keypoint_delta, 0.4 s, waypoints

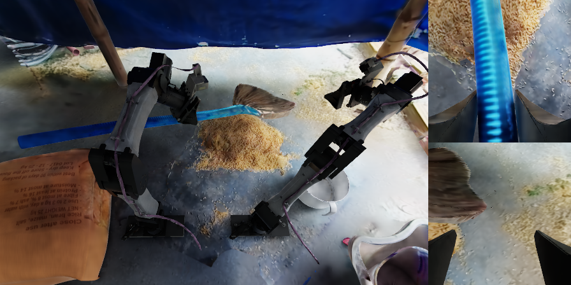R 455 588 590, -43 28 86, 90 1 44, 87. L -67 608 483, 68 70 19, 39 -14 -91, 38. Camera 867, 1 85 53, 100 -1 0

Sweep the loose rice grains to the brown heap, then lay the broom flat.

L615528581493498525524489456
